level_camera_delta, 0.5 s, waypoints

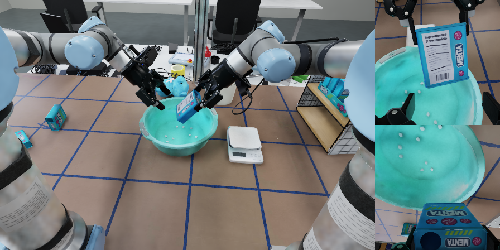R 29 426 593, -67 74 -2, 11 7 -99, 81. L -67 431 600, 66 74 -9, -15 1 -99, 87. Camera 674, 1 67 74, 100 -1 0

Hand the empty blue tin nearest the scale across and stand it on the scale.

R646504532540400459460 L314494552515564533474
